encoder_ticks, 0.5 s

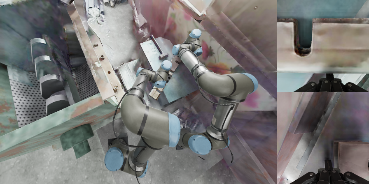R joints -89 -140 -64 -62 87 -230, 804 -421 36, 6 -6 -100, -76 64 -8, 1. L joints -115 -129 -89 -50 90 104, 561 -139 7, 2 -2 -100, -77 64 -3, 0. Camera 219 144 895, 26 -9 -96, -12 -99 6
1031,458,1323,1347,3037,-567,1,735,581,1036,1482,3077,3230,0

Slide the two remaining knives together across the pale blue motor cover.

1039,478,1286,1359,3034,-573,0,728,601,1003,1500,3072,3216,0
